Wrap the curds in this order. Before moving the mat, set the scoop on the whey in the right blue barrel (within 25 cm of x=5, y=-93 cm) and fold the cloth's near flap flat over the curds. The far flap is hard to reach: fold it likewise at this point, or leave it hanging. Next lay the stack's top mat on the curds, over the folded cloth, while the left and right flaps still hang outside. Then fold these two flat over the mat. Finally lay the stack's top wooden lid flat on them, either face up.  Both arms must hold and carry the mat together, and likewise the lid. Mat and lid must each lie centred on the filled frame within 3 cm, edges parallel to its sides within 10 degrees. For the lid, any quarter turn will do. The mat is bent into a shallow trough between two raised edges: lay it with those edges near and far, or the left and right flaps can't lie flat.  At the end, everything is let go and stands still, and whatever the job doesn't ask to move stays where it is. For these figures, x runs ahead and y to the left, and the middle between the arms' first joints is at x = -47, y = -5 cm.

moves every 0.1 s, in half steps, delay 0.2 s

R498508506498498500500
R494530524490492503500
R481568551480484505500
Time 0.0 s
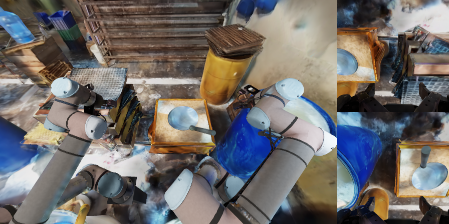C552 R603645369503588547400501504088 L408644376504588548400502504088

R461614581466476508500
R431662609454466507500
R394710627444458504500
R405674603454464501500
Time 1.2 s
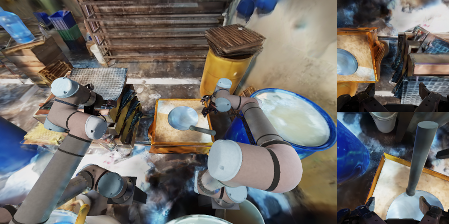C552 R572700395496600500405496468088 L408644376504588548400502504088

R375654490475468480500
R413608490483478485500
R447564491491486491500
R474534496496492494500
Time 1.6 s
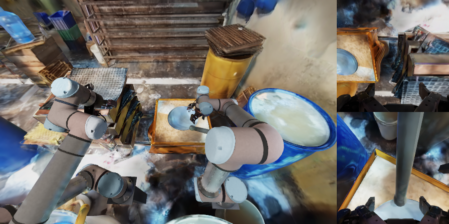C552 R555721395505599487411498455088 L408644376504588548400502504088

R488516499
R494508500
R498504500
hold
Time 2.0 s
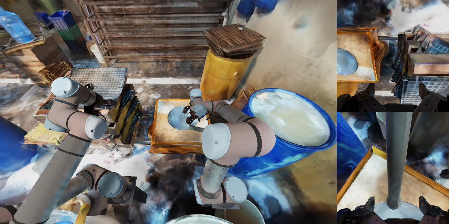C552 R550727394508598485413500451088 L408644376504588548400502504088

hold
hold
hold
R506506494502502502500 L500500500500500500460
R509516489504500504500 L500500500500500500460
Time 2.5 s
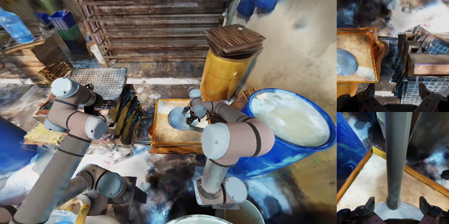C552 R550727394509598485413500450088 L408644376504588548400502504088

R513522483504500504500 L500500500500500500460
R515526479506500504500
R515526479506500504500 L500500500500500500466
R515526479506500504500 L500500500500500500480
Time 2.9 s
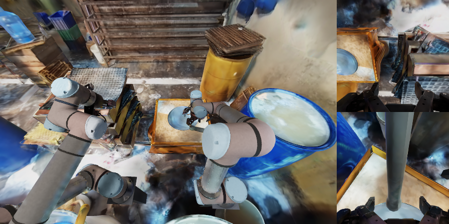C552 R551729393508599486413500451088 L408644376504588548400502504067

R513522481 L500500500500500500493
R511520483 L500500500500500500493
R511518483
R509516485502500502500
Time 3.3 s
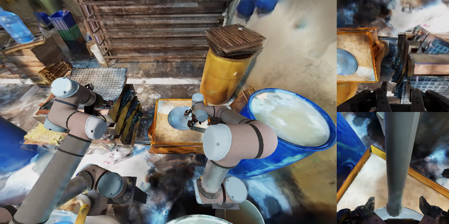C552 R552732391507599488413500451088 L408644376504588548400502504041

R509514485
R509514487504500502500
R507512489
R507512489
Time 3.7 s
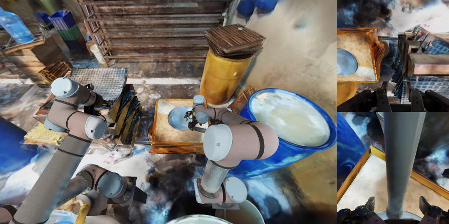C552 R554734389507599489413500450088 L408644376504588548400502504040

R505510490
R505508492502500502500
R505508492
R506506494
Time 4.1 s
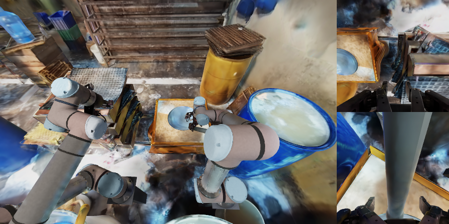C552 R554736388506599490413501450088 L408644376504588548400502504040

R506506494
R504506494
R504506494502500502500
R504506494
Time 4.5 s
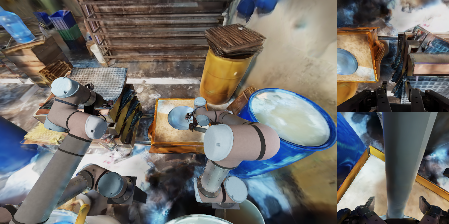C552 R555736387506599491413500450088 L408644376504588548400502504040

R504506494
R504506494
R504506494
R504504494
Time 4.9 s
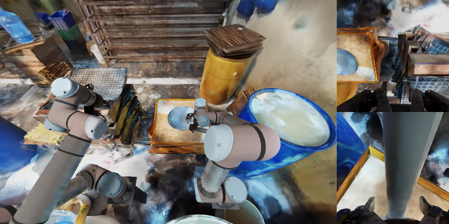C552 R555737387505599491413500450088 L408644376504588548400502504040

R504504494
R504504494502500502500
R504504496
R502502496
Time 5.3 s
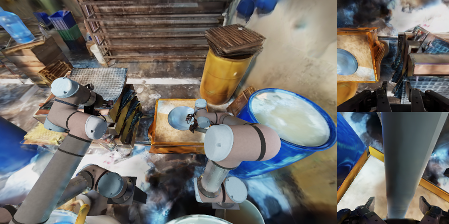C552 R556738386505600492413500450088 L408644376504588548400502504040

hold
hold
hold
R502500498500500500460
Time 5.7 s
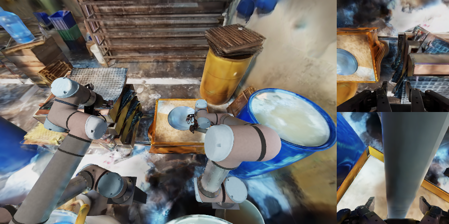C552 R556738386505600492413500450088 L408644376504588548400502504040

R502500500500500500460
R500500500500500500460
hold
R500500500500500500460
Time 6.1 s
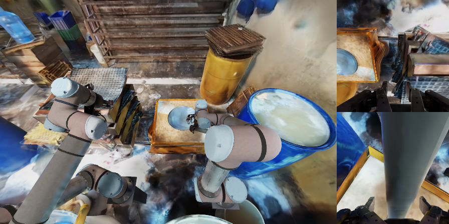C552 R556738386504600493413500450081 L408644376504588548400502504040

R500500500500500500460
R500500500500500500460
R500500500500500500460
R500500500500500500460
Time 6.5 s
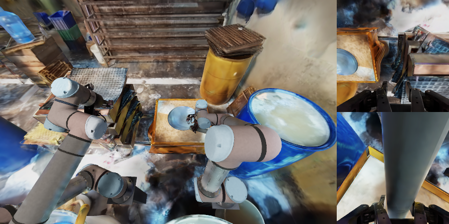C552 R556738386504600493413500450047 L408644376504588548400502504040

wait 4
R500488500
R500476500
R500464500
R500454502
R500450502
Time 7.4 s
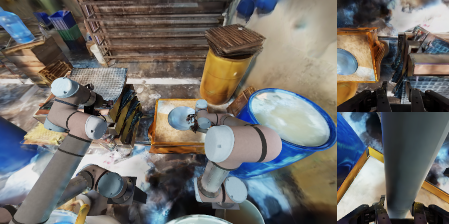C552 R556738385504600492413500450047 L408644376504588548400502504040

R500460502
R500460504
R500460504
R500456504
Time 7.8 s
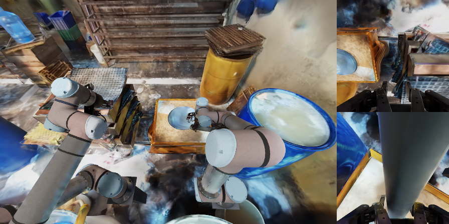C552 R556732385504600492413500450047 L408644376504588548400502504040

R500452502
R500450502
R500460502
R500472502
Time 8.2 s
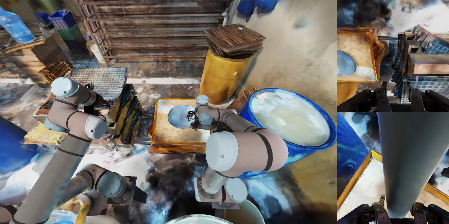C552 R556728385504600492413500450047 L408644376504588548400502504040

R500482502
R500490502
R500494502
hold
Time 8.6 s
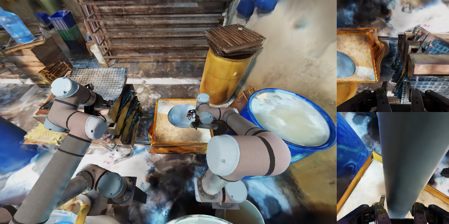C552 R556724385504600492413500450047 L408644376504588548400502504040

hold
hold
hold
R517488509
